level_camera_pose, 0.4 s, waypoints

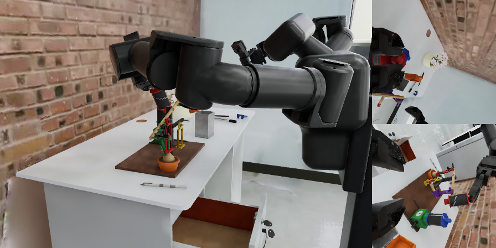R 160 204 1241, -62 48 -61, -63 16 76, 55. L -113 154 1098, 11 33 94, 94 -33 1, 16. Camera 423, 0 27 96, 100 0 0
R540551560438548439437516576055 L472539524511533594594467501016

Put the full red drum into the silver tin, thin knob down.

R535547559437538433438527574055 L474534523509524597590456502000
